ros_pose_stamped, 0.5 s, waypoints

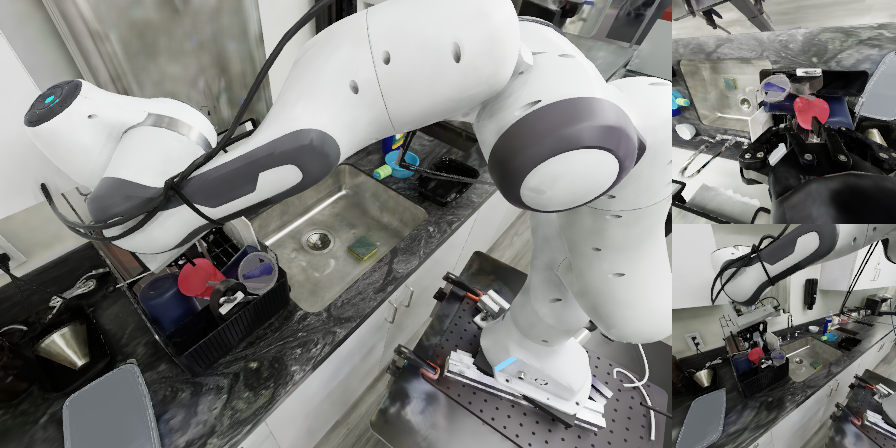R 569 330 277, 4 -23 -97, 12 97 -22, 39. Camera 123 495 782, 41 -54 -73, -80 -60 0
pose: {position: {x: 0.5686, y: 0.3304, z: 0.2774}, orientation: {x: 0.058, y: 0.992, z: -0.112, w: 0.028}}
gripper: {position: 0.0391}

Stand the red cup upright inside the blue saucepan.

pose: {position: {x: 0.5784, y: 0.3124, z: 0.2122}, orientation: {x: 0.063, y: 0.990, z: -0.116, w: 0.047}}
gripper: {position: 0.0394}
